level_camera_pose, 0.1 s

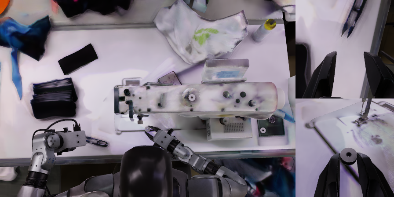R 5 1084 46, -76 39 52, 57 1 82, 19. L -261 1005 4, 26 97 2, 13 -1 -99, 36. Camera 1104, 0 99 15, 100 0 0
R501771261424539552557501582019 L435751251526597502513499401036

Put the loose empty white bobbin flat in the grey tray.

R516763257426530561564504576005
